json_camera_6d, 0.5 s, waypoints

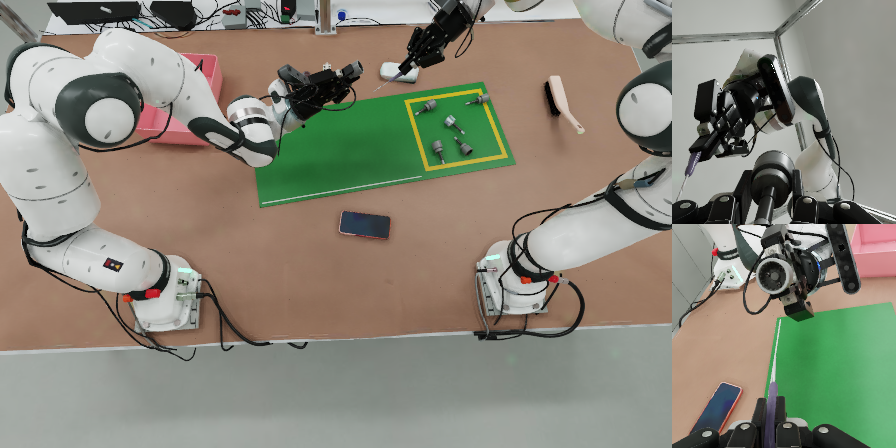R 176 -397 833, -68 56 47, -29 -79 53, 10. L 39 -371 804, 82 -33 -46, -49 -1 -87, 32. Camera 1018, 1 -31 -95
{"right": {"position": [0.176, -0.397, 0.833], "rotation": [-0.670, -0.230, -0.706, -0.289, -0.795, 0.534], "gripper": 0.010}, "left": {"position": [0.039, -0.371, 0.804], "rotation": [-0.287, -0.943, 0.169, -0.489, -0.008, -0.872], "gripper": 0.032}}

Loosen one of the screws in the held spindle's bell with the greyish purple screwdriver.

{"right": {"position": [0.170, -0.382, 0.899], "rotation": [-0.586, -0.184, -0.789, -0.391, -0.789, 0.474], "gripper": 0.000}, "left": {"position": [0.040, -0.368, 0.807], "rotation": [-0.201, -0.932, 0.302, -0.523, -0.158, -0.837], "gripper": 0.000}}
